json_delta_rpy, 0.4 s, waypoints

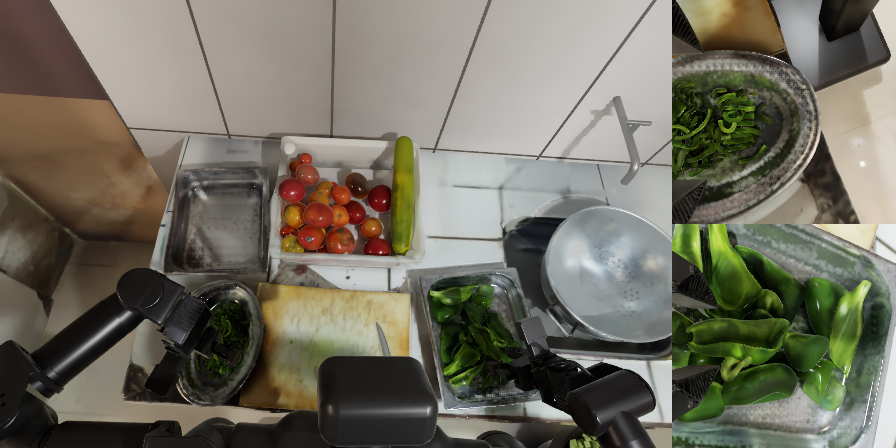R 265 -359 73, 39 18 -90, 40 -92 0, 52. L 215 337 116, 0 0 -100, 34 94 0, 103. Camera 4 47 1186, 48 2 -88, 7 -100 2

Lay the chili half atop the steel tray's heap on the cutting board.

{"right": {"position": {"x": 2.0, "y": 0.1, "z": -10.0}, "rotation": {"roll": -0.2, "pitch": 0.0, "yaw": 0.9}}, "left": {"position": {"x": -0.2, "y": 0.1, "z": -0.2}, "rotation": {"roll": 0.0, "pitch": -0.1, "yaw": -0.4}}}
